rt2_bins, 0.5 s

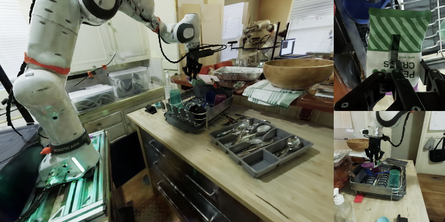R 692 195 236, 5 10 -99, -100 -2 -5, 26. Camera 210 -557 443, 31 85 -43, 91 -39 -11

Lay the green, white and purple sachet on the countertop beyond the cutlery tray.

0 122 79 128 126 131 102 255
